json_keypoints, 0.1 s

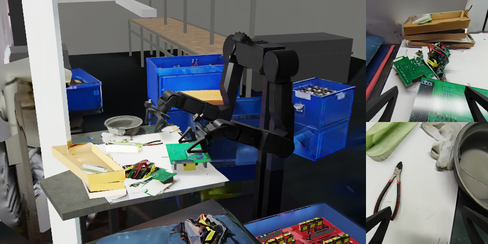R 479 -171 72, 57 -2 -82, 18 -97 15, 99. L 449 222 121, 94 -1 -35, 0 -100 3, 99. Camera 1006 1677 793, -33 -88 -34, -94 35 0
{"right": {"points": [410.7, -167.9, 170.2, 468.6, -112.9, 62.6, 489.8, -228.8, 80.9]}, "left": {"points": [336.5, 223.3, 162.8, 448.6, 162.4, 122.3, 449.2, 281.1, 119.3]}}

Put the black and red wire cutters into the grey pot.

{"right": {"points": [414.2, -142.3, 163.1, 472.6, -84.3, 57.3, 487.1, -202.2, 68.0]}}
